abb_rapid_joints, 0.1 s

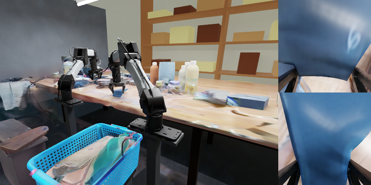R joints 60 147 130 -60 6 23, 294 155 27, 22 14 -97, 58 -81 1, 69. L joints 33 154 152 -81 3 15, 455 591 53, 13 2 -99, 30 -95 2, 82. Camera -457 -561 316, 78 55 -28, 58 -82 -1
T_ROB_R: MoveAbsJ [59.7,146.7,130.3,-60.0,6.4,23.2], vmax, fine, tool0;
T_ROB_R: g_MoveTo 69.5;
T_ROB_L: MoveAbsJ [32.8,154.4,151.9,-80.8,3.2,15.1], vmax, fine, tool0;
T_ROB_L: g_MoveTo 81.9;

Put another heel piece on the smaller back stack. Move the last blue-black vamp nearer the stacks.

T_ROB_R: MoveAbsJ [59.6,146.9,130.3,-59.8,6.4,23.3], vmax, fine, tool0;
T_ROB_R: g_MoveTo 28.3;
T_ROB_L: MoveAbsJ [32.7,153.9,151.5,-80.5,3.1,15.0], vmax, fine, tool0;
T_ROB_L: g_MoveTo 40.9;
